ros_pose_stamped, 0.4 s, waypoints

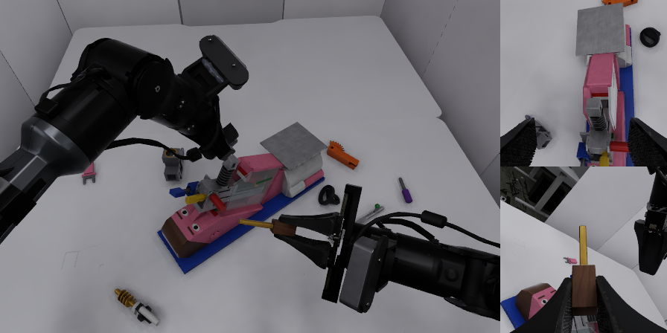R 227 -30 290, 44 89 -12, 70 -25 67, 16. L 394 57 319, 51 -32 -80, -79 -54 -29, 65. Camera 7 37 688, 63 -5 -77, -8 -100 0
right_pose: {position: {x: 0.2266, y: -0.0296, z: 0.2902}, orientation: {x: -0.447, y: -0.600, z: -0.652, w: 0.123}}
right_gripper: {position: 0.0155}
left_pose: {position: {x: 0.3944, y: 0.0570, z: 0.3193}, orientation: {x: 0.820, y: -0.478, z: 0.316, w: 0.009}}
left_gripper: {position: 0.0647}

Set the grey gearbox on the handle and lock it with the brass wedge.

right_pose: {position: {x: 0.2267, y: -0.0294, z: 0.2900}, orientation: {x: -0.448, y: -0.600, z: -0.652, w: 0.123}}
right_gripper: {position: 0.0000}
left_pose: {position: {x: 0.4877, y: 0.1124, z: 0.2276}, orientation: {x: 0.937, y: -0.249, z: 0.244, w: 0.014}}
left_gripper: {position: 0.0658}
